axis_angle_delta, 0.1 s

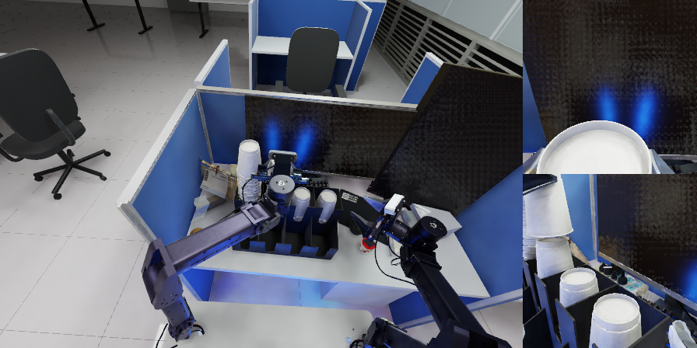R 337 -247 290, 65 76 -1, 76 -65 -2, 88. L 422 28 382, 100 -2 -3, -2 -100 -2, 63. Camera -83 69 869, 68 3 -74, 7 -100 3

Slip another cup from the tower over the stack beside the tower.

right position: 0.0 0.0 0.0; rotation: -0.24 0.11 -0.96 0.1
left position: 0.0 0.0 -1.5; rotation: 0.58 0.33 -0.75 0.1; gripper: 5.7
